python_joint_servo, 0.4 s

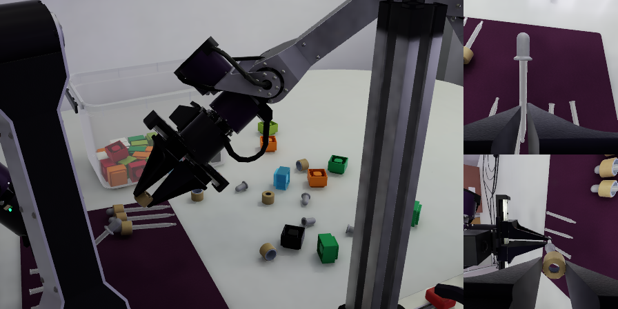R joints 49 116 75 -4 -28 61, 279 149 119, 6 78 -63, 0 -63 -78, 21. L joints 13 106 59 -54 34 108, 280 253 57, -3 -58 -82, -100 5 1, 5. Camera -355 355 518, 79 -42 -46, -47 -88 0
right.servo_j([0.848, 2.025, 1.316, -0.071, -0.482, 1.072])
right.gripper.move(0.021)
left.servo_j([0.231, 1.853, 1.036, -0.938, 0.591, 1.886])
left.gripper.move(0.005)

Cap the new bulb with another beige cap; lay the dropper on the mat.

right.servo_j([0.870, 2.077, 1.315, 0.013, -0.484, 1.096])
right.gripper.move(0.000)
left.gripper.move(0.000)
